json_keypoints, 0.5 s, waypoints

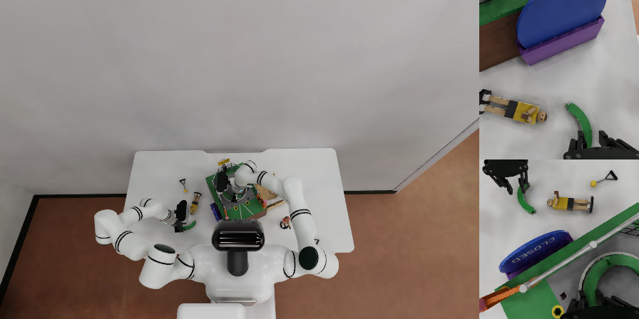R 370 36 125, 1 21 -98, 100 -6 0, 17. L 249 291 48, 1 -21 -98, -100 0 -1, 26. Camera -129 -25 1441, 48 2 -88, -1 -100 -2
{"right": {"points": [368.4, 10.4, 242.7, 351.8, 36.8, 125.4, 388.3, 34.6, 125.4]}, "left": {"points": [248.3, 316.1, 165.6, 226.2, 290.5, 48.2, 272.1, 290.5, 48.5]}}

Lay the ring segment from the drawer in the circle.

{"right": {"points": [363.0, 21.2, 241.5, 352.9, 50.7, 124.3, 386.1, 41.4, 124.2]}, "left": {"points": [248.5, 316.3, 165.8, 226.8, 290.8, 48.4, 271.7, 290.7, 48.7]}}
